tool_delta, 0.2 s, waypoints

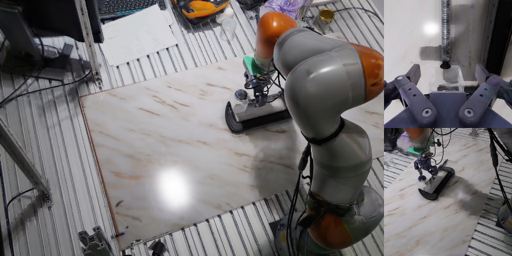R 345 1281 798, 0 100 -1, 31 0 -95, 88. Camera 1339, 8 89 45, 100 -9 0

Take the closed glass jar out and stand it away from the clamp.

R464497500500500500501
